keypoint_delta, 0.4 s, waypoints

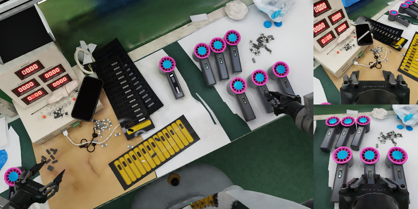R 380 957 275, -23 77 59, 93 0 37, 15. L -299 865 27, 27 74 62, 92 0 -40, 61. Camera 1010, 0 97 24, 100 0 0

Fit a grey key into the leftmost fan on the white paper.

R445467489490503488496503496 L500500500505500498496500502
